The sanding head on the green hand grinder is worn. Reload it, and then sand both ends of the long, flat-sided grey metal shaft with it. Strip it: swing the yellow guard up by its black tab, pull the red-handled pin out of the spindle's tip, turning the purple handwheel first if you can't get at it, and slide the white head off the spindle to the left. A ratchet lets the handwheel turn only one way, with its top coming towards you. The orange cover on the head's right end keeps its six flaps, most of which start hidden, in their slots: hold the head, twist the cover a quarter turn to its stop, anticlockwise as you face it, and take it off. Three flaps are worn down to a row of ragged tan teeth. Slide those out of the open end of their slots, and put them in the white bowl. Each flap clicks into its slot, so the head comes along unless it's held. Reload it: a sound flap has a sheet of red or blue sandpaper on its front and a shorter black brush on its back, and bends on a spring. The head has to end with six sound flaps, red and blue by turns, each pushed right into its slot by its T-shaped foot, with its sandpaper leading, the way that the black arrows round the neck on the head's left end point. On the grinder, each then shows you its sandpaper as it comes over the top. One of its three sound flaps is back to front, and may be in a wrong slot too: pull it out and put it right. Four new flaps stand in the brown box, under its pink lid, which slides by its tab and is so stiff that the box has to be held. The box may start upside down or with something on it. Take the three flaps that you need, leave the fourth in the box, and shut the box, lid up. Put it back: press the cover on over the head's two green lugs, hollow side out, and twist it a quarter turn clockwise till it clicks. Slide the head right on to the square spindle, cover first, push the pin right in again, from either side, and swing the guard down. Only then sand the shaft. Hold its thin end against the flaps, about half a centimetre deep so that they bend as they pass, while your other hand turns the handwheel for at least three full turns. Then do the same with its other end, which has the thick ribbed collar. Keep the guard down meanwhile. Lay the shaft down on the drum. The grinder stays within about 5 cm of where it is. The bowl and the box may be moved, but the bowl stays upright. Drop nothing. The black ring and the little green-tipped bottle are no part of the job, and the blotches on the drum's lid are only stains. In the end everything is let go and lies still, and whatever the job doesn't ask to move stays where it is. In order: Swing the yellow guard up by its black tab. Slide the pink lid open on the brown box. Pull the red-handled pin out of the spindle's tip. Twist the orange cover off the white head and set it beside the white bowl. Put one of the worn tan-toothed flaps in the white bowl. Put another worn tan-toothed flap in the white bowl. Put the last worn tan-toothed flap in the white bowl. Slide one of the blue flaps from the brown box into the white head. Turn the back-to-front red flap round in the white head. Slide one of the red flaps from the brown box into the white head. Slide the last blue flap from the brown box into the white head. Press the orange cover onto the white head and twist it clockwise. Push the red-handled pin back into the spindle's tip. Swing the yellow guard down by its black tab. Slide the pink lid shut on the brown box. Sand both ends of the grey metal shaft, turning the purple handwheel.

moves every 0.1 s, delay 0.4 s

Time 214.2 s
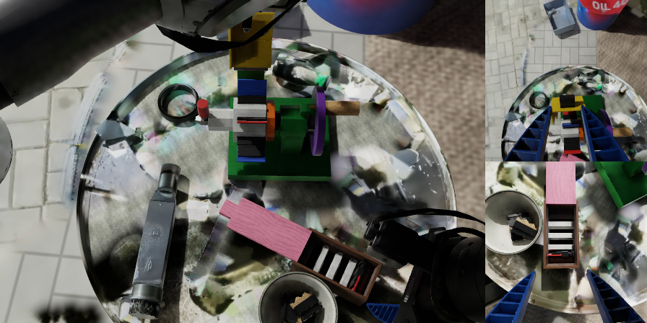C566 R547682287463591519546500589072e625589246 L503633363503587549600500496039e455572284

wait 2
L500504502
L500511504501499501500
L500515505
L500511503
L499510503
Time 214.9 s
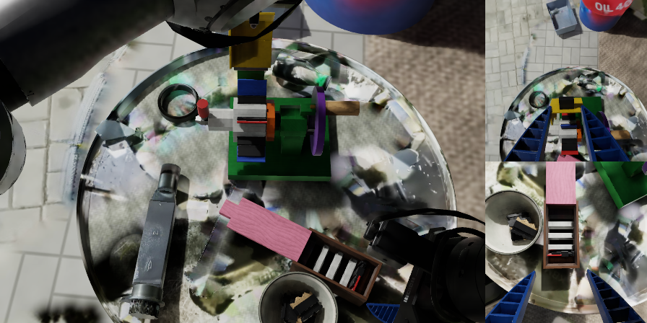C566 R547682287463591519546500589072e625589246 L504633364501587549600500498039e457572284

L499512505
L499515505
L499510503
L499504501
L499501501500500500474
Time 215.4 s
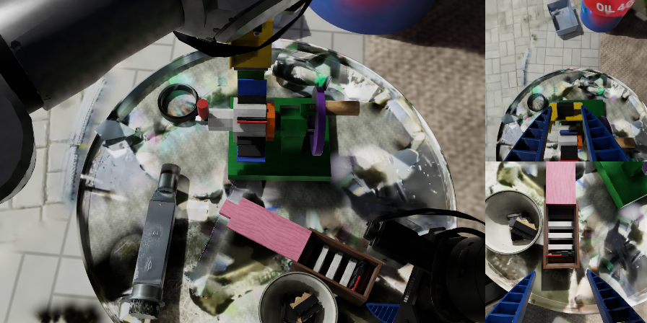C566 R547682287463591519546500589072e625589246 L504638366501586550600500498039e459575285

L500501500500500500474
L500501500500500500486
L500501500500500500490
L500501500500500500490
L500501500500500500490
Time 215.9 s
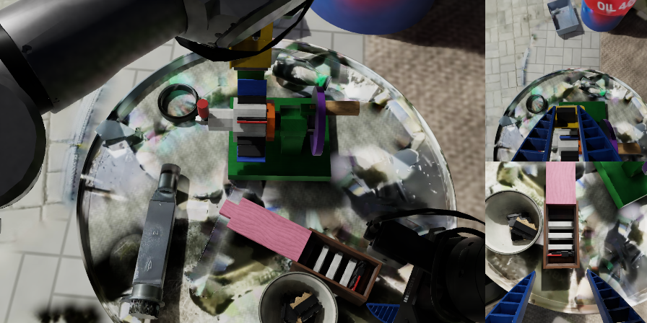C566 R547682287463591519546500589072e625589246 L504641367500587550600501499026e459577285

L500500496499500500490
L500499491498500500490
L500499486496500500490
L500499484495500500490
L500500484495500500490
L500500484495500500490
L500501484495500500490
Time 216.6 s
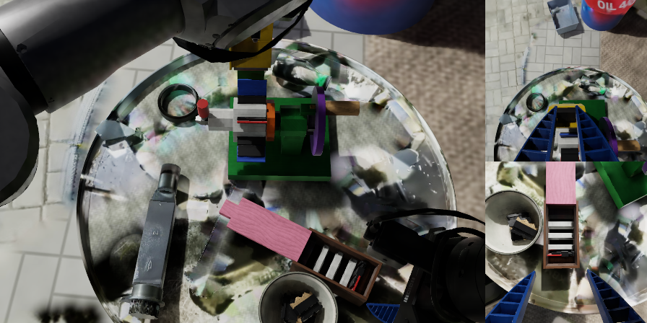C566 R547682287463591519546500589072e625589246 L504640365500587549600500499024e458576285

L500501484495500500490
L500502484495500500490
L500503484496500500490
L500503484496500500490
L500504484495500501490
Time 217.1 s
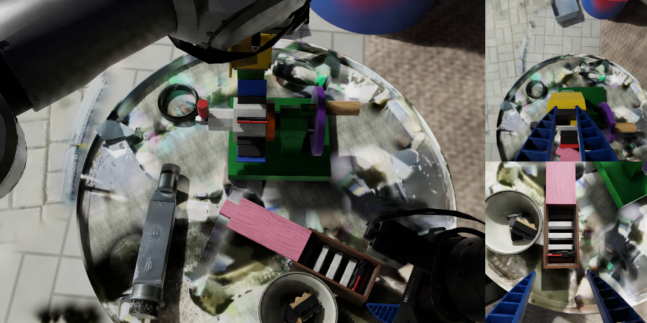C566 R547682287463591519546500589072e625589246 L504640358500591542600500499024e457574284

L500504484495500501490
L500504485495501500490
L500505484495501500490
L500507484495500500490e500494498
L500507484495500500490e501493497
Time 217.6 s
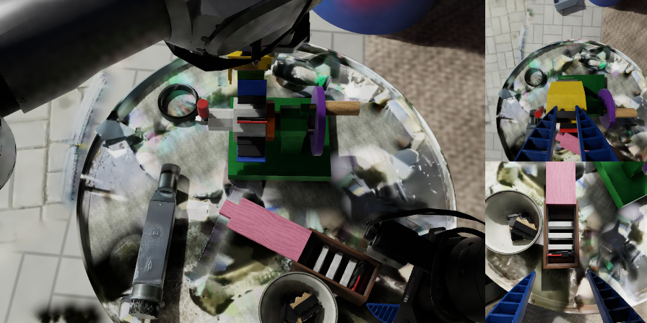C566 R547682287463591519546500589072e625589246 L504642351500594535600500499024e455573284

L500507486496500501490
L500508486495500501490
L500508486495501501490
L500507489496501500490
L500507490496501500490
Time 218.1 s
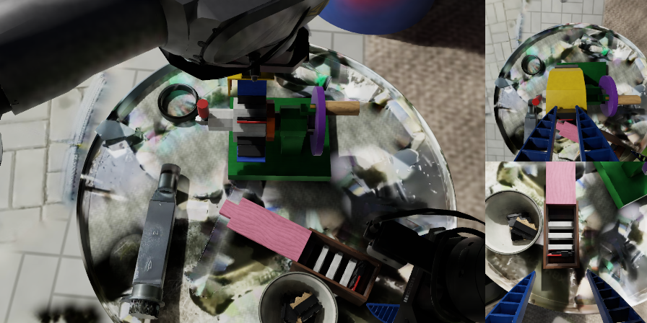C566 R547682287463591519546500589072e625589246 L503645345500596528600500499024e454572284

L500508489496500500490
L500509489496500500490e503498499
L500509490496500501490e503498499
L500506492497500501490
L500505494
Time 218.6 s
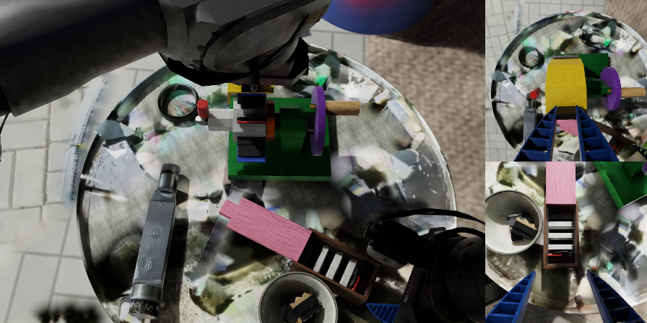C566 R547682287463591519546500589072e625589246 L503648341500597524600500499024e454572284

L500506493
L500507493497501500490
L500507492497501500490
L500507493497500500490
L500507493497500501490
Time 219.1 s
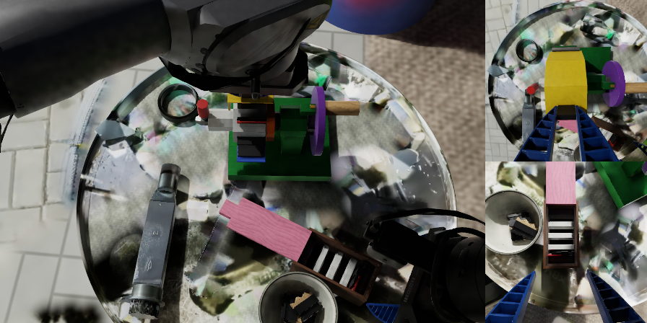C566 R547682287463591519546500589072e625589246 L503650339500598520600500499024e454572284

L500507493497500501490
L500507494497500500490
L500507493497500500490
L500506494
L500506494
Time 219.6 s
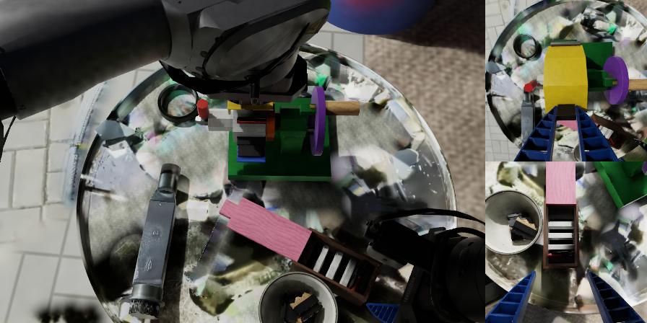C566 R547682287463591519546500589072e625589246 L503652337500598518600500499024e454573284

L500507494
L500507494
L500507494
L500505495
L500504496
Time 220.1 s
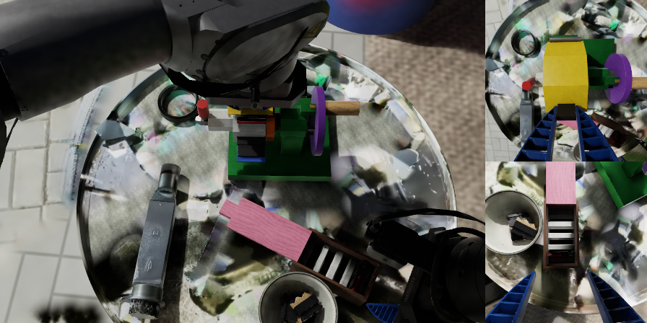C566 R547682287463591519546500589072e625589246 L503654336500599516600500499024e454574284

L500503496
L500503496
L500503496
L500503496
L500503496
L500503496
L500503496
L500503496
L500503496
L500503496
L500503496
L500503496498501500514
L500503496498501500514
L500501499499500500510
hold
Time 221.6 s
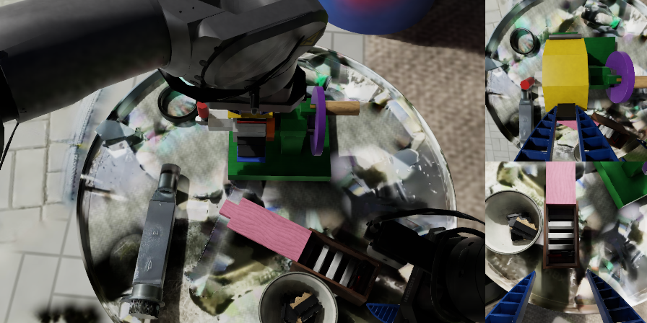C566 R547682287463591519546500589072e625589246 L503655335500599516600500499024e454574284

hold
hold
hold
L500496496500502500500
L500493491500505501500
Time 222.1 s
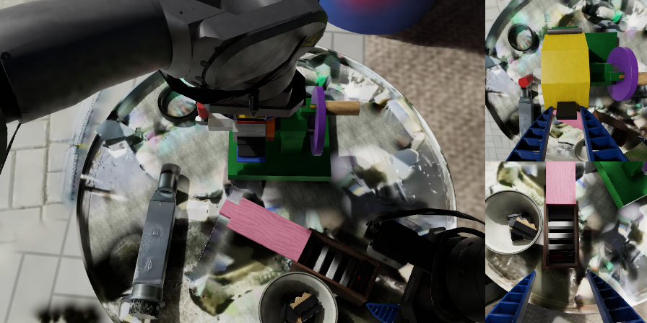C566 R547682287463591519546500589072e625589246 L503656334500599514600500498037e453574285

L500490489501506501500
L500489490501506501500
L499494490500511501500
L498499488499517501500
L497503491499519502500
L497507494499518502500
L497508495499518501500
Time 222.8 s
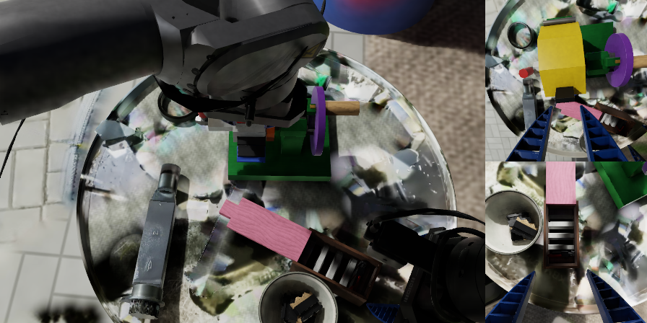C566 R547682287463591519546500589072e625589246 L503653329500599514599502488037e451572284

L497508495499519501500
L497507495499518502500
L498507494498518502500
L497506495498519502500
L496507495499518502500
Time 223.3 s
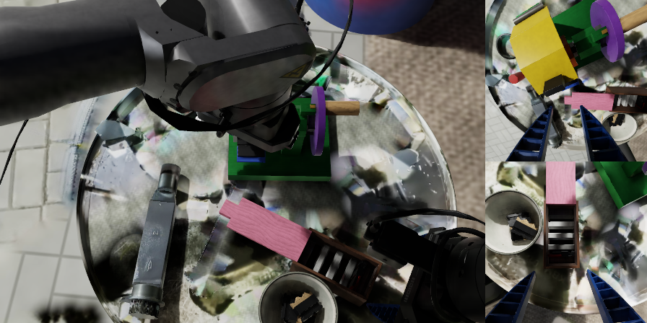C566 R547682287463591519546500589072e625589246 L502656325501599511589504455037e448572284

L496507495499518501500
L497507495499519501500
L497507495499518502500e499498499
L498508494499518502500e501498499
L497509495499519502500
